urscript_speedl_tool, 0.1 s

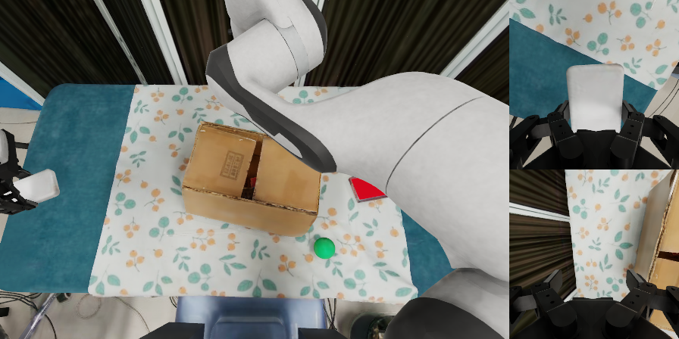R 12 532 457, 5 96 29, -7 29 -95, 85. L -522 597 179, 0 100 -1, 40 0 -92, 66. Camera 839, -1 93 36, 100 1 0

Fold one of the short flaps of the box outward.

speedl(in_tool([0.012, 0.106, 0.028, -0.34, -0.07, -0.62]), a=5) # right
rq_move(0) # right
speedl(in_tool([0.000, 0.000, 0.000, 0.00, 0.00, 0.00]), a=5) # left
rq_move(178) # left
